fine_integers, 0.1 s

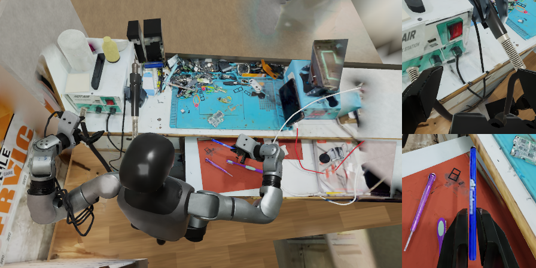R 246 -193 61, 10 76 -65, 99 -14 -1, 7. L 156 287 206, 76 -28 -59, -33 -94 1, 82. Camera -58 -142 1021, 32 8 -94, 26 -97 0
24558,-19258,6113,-18418,-15934,-8442,732,15555,28708,20629,26246,-4403,13309,8180

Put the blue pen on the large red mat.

24462,-20821,4280,-18497,-16150,-8231,248,15558,28699,20631,26247,-4415,13308,8180
